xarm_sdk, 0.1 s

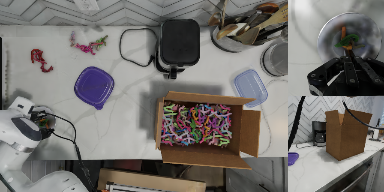R 408 591 26, 0 0 -100, -49 87 0, 5. Camera 542 154 967, 3 -2 -100, 15 -99 3
arm.set_servo_cartesian([407.9, 591.5, 25.9, -180.0, 0.3, -151.0])
arm.set_gripper_position(52)

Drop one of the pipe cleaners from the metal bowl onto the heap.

arm.set_servo_cartesian([421.3, 580.1, 30.8, -179.8, 0.1, -150.8])
arm.set_gripper_position(0)
